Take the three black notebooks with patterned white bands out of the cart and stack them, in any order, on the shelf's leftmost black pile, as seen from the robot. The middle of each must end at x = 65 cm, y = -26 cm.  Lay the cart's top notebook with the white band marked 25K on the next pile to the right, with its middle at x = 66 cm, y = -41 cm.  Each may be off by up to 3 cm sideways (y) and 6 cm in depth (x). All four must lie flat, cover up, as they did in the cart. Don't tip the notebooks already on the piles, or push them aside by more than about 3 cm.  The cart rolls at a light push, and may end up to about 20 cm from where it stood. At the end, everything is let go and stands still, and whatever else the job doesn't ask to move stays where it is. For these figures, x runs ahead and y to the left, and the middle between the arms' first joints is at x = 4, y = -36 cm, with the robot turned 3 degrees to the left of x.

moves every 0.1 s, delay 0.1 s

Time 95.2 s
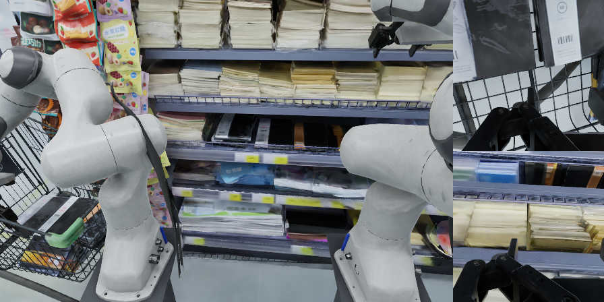C536 R607580464506586551400502508087e577541315 L304714438529596495585472455060e379577447

L476529508503496508500
L478526508503496507500
L481523507503497506500
L484520506503497505500
L486518505503498504500
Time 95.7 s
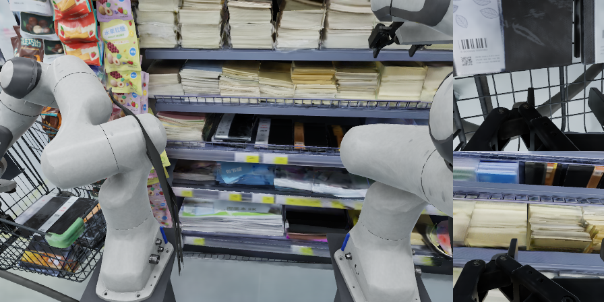C536 R607580464506586551400502508087e577541315 L297721439520598498589481458060e377583447

L488516505503498503500
L489515505503498503500
L490515505503498503500
L490515505503499503500
L492513505502499502500
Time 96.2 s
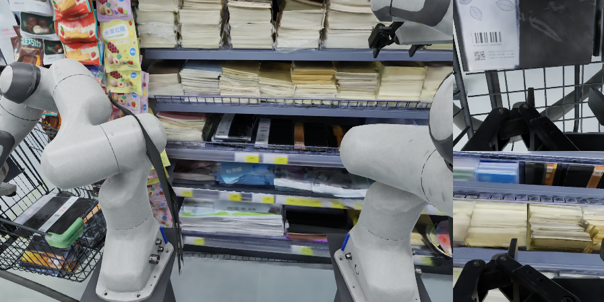C536 R607580464506586551400502508087e577541315 L294724439515599499591486460060e376586446

L494511505
L495509505
L496508504
L496507504
L497506503
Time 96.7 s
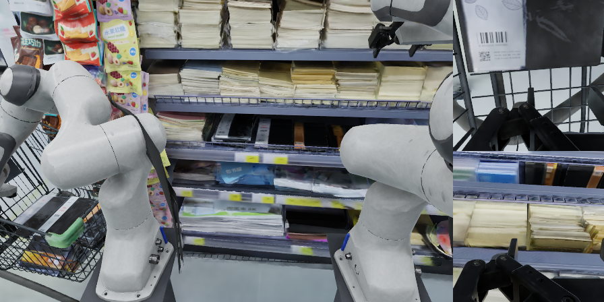C536 R607580464506586551400502508087e577541315 L293726440514599500591487460060e376587446

L498504502
L499502501
hold
hold
hold
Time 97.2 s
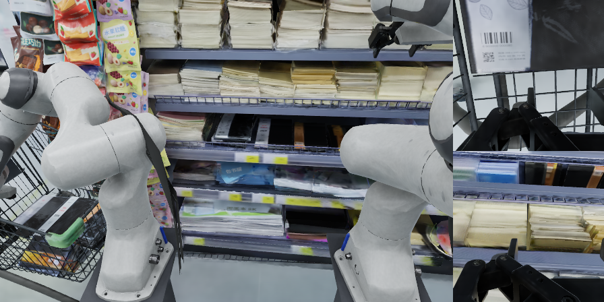C536 R607580464506586551400502508087e577541315 L292727440514599501591487460060e375588445

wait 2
L503505499
L505510498
L506513498
L506513497
L503509497
L502506500
L502504503
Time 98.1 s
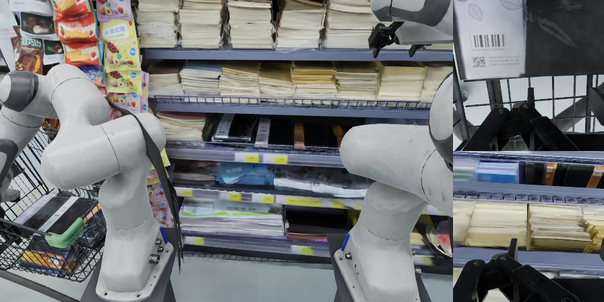C536 R607580464506586551400502508087e577541315 L294731440515599501591487461060e375590445

L502503507
L503502508
L502501506
L501500503
hold
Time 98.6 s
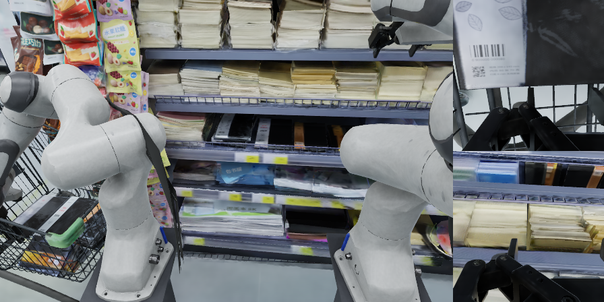C536 R607580464506586551400502508087e577541315 L295732442515599501591487460060e375590446

hold
hold
L501500506500501500500
L502500512500502500500
L503501516500502500506
L504502519500501500505
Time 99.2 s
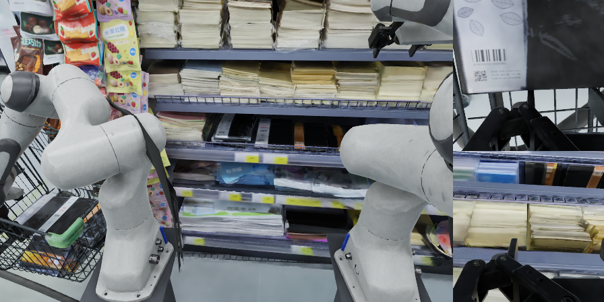C536 R607580464506586551400502508087e577541315 L295732445514599501591487459062e376591447

L506505520500501500512
L508506521500501500508
L509507522500501500508
L509506523
L507505517
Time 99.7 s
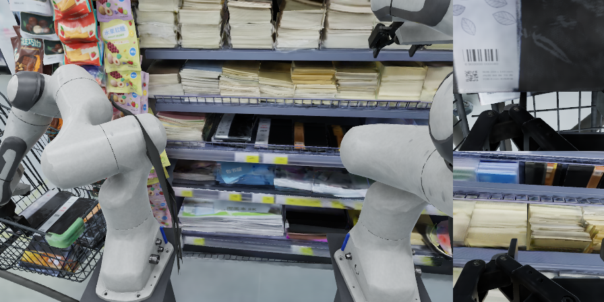C536 R607580464506586551400502508087e577541315 L297733452514599501590488459076e378591449

L507504517501501499500
L507504515501502499500
L506504513
L507504513501504498500
L507505513501505498500
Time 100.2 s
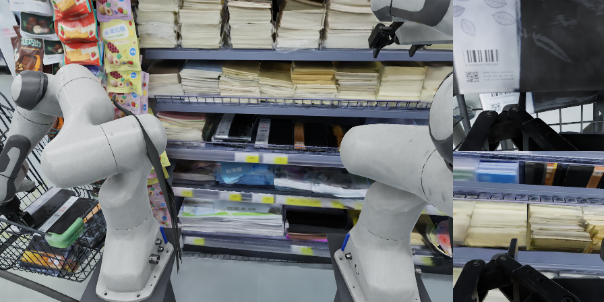C536 R607580464506586551400502508087e577541315 L298733456513599501590489458076e380592450

L507505511501505498500
L508504509501508498500
L509504508501510498500
L509502509501510498500
L510501510501509498500
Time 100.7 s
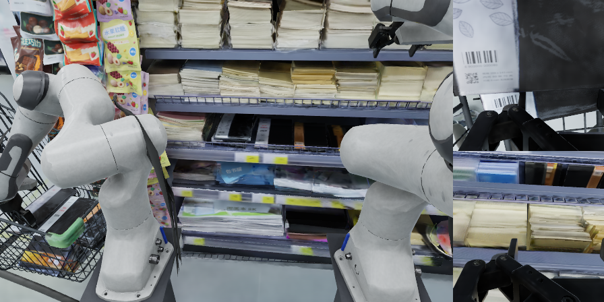C536 R607580464506586551400502508087e577541315 L299733458513599501588489453076e380592451

L509501509501507498500
L508501507501505497500
L509501507501505497500
L509501507501505497500
L509501507501505497500
L509501507501505497500
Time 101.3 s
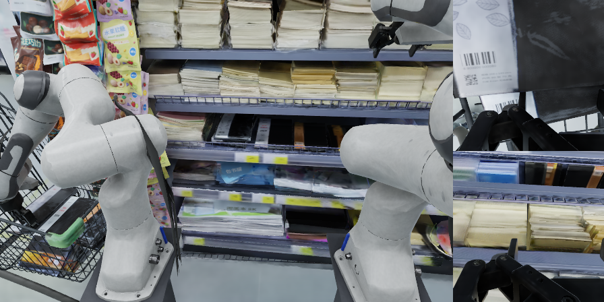C536 R607580464506586551400502508087e577541315 L299733459513599500586489451076e381592451

L509501507501504497500
L509501507501503497500
L509501508502502497500
L509501508502502497500
L509501508502502497500
L509501508502502497500
L509501508502502497500
L507502505502502498500
L505502503502502498500
L503503501502501498500
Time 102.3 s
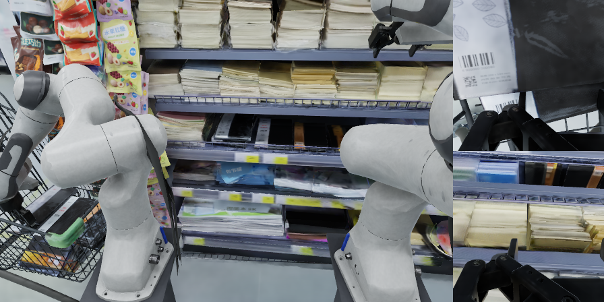C536 R607580464506586551400502508087e577541315 L299733458513599499585489449076e381592451

L501503499
L499504497502501499500
L498504496
L499504496
L499505497501500497500
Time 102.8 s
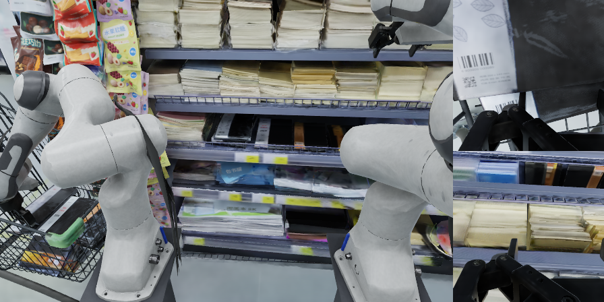C536 R607580464506586551400502508087e577541315 L299733458513599500585489448076e380592451

L499505497
L499504497
L499504497
L499504497
L500504497
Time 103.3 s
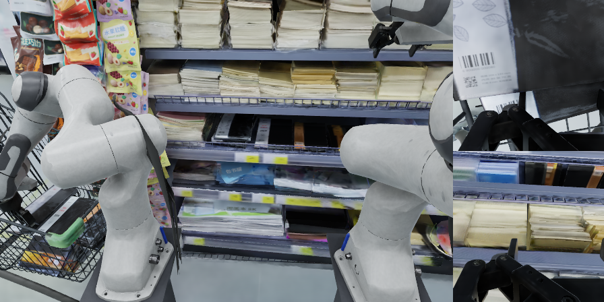C536 R607580464506586551400502508087e577541315 L298733459514599501585488448076e380592450

L500504496
L500504496
L500505496
L500505496
L500505496
L500505496
L500505496
L500505496
L501504499
L503504502
L504503504500500500500
L505503507
L506502510
L506502510
L506502510
L506502510
L506502510
L506502510
L506502510
L506502510
L506502510
L506502510
L506502510
L506502510
L506502510
L506502510
L506502510
L504496510501506500500
L503491509502512499500
L504487511503512500491
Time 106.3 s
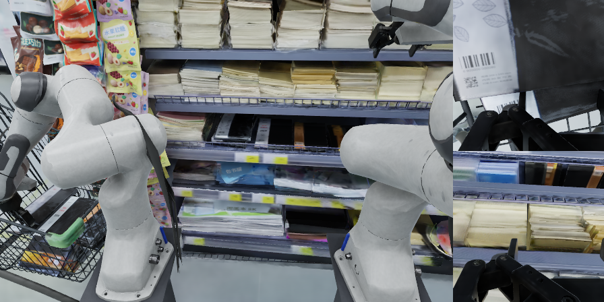C536 R607580464506586551400502508087e577541315 L298733458514599500582488445076e379592450

L506484514504508501491
L509482517506504504489
L514481519507502506500
L517479523508501508491
L520478526509500509500
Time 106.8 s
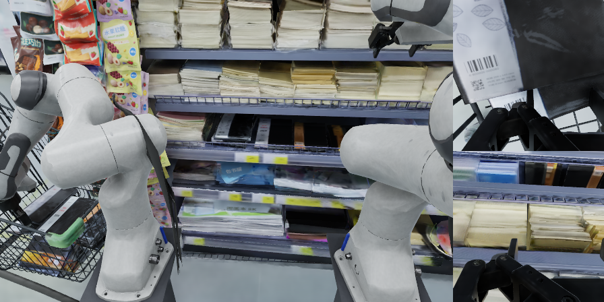C536 R607580464506586551400502508087e577541315 L296731459508600502579495439061e380590450

L521477526510500509492
L522476526510500508500
L521475527511500508492
L522475527511501507495
L521474528511501507492
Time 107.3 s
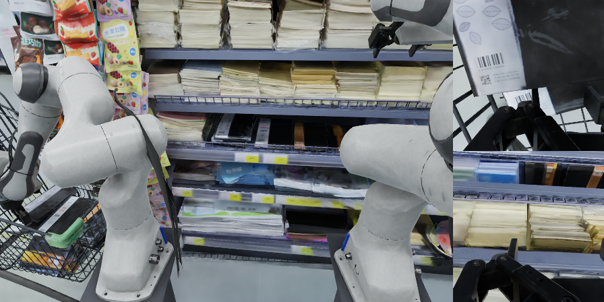C536 R607580464506586551400502508087e577541315 L294729460492599508579512440048e382585452

L522475529511502507495
L522475530512500507492
L523475531513498506495
L525476531514491502500
L527476531515485498500
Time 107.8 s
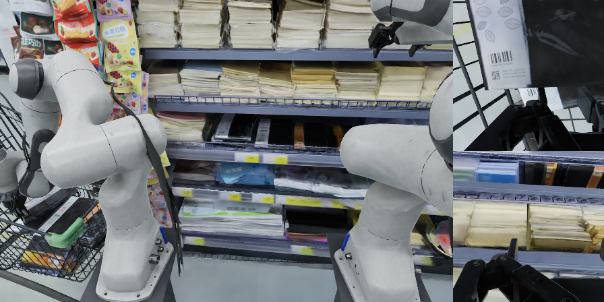C536 R607580464506586551400502508087e577541315 L293725462477596515579527445039e382580450

L524477529517482495500e496467487
L520479526518480493500e493469484
L508479519517480490519
L497478511515479487519
L493479512519480488530
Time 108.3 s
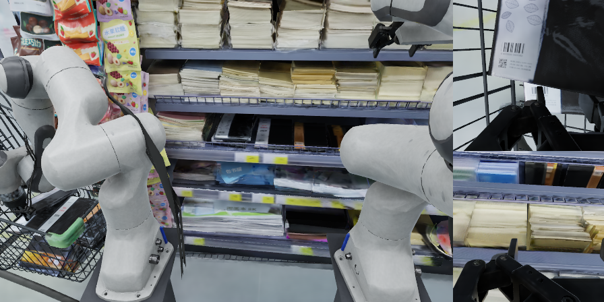C536 R607580464506586551400502508087e577541315 L293722463477594524591530470052e378576445

L492481513523480490520
L494482515522490496517
L496482518519499500507
L499478521514510505505
L502476523510517507500
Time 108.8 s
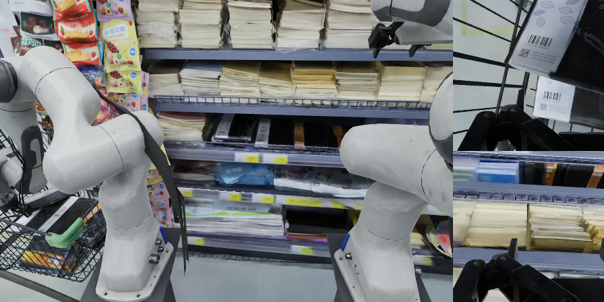C536 R607580464506586551400502508087e577541315 L289719466478588541594530485078e372573439

L505474525508521509500
L507472525507522510500
L509472525506523510500
L511473521505524511500
L512474517503524511500
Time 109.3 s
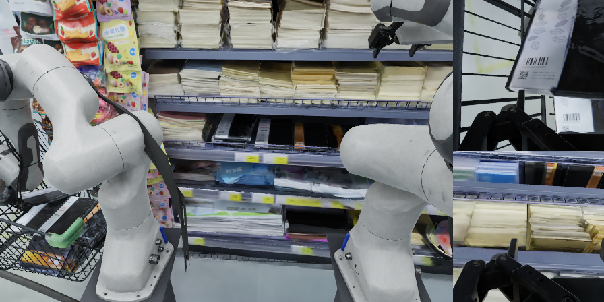C536 R607580464506586551400502508087e577541315 L288714474481583552581543461078e372571437

L514475513503524512500
L516476510502524513494
L517476509502523513494
L518476507501522514490
L518476507501522514494
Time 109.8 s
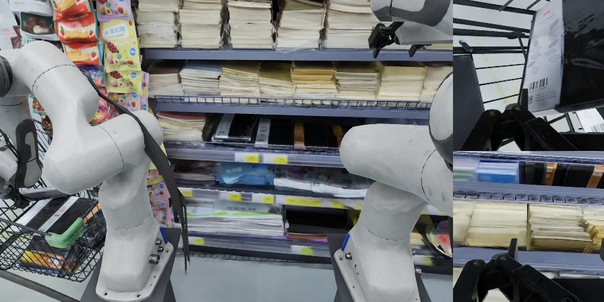C536 R607580464506586551400502508087e577541315 L290709480484579559557556440071e373567436

L519477505501522515489
L519477505501521515493
L519478504501521516487
L519479505502521516492
L520480505502520516485
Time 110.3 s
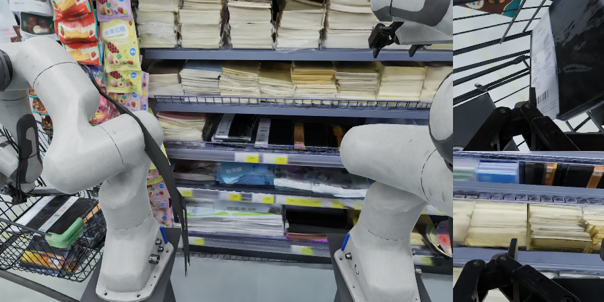C536 R607580464506586551400502508087e577541315 L294705482486577562525564427051e374564436

L519481506502520515491
L518482505500520516483
L516482503499519516490
L514482501498518516461
L513482499498518516469
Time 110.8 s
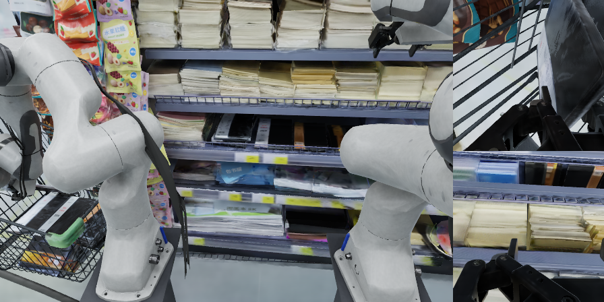C536 R607580464506586551400502508087e577541315 L297702487487575565491564424029e377561437

L511485497499512511472
L509486495500506507483
L508490491500502503486
L506491491500500501486
L506491491500500501486
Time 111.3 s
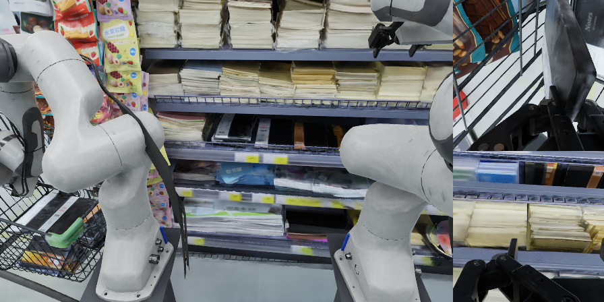C536 R607580464506586551400502508087e577541315 L299700488488574566476562425014e378560438

L506491491
L506491492
L505492494
L502493498
L500495501
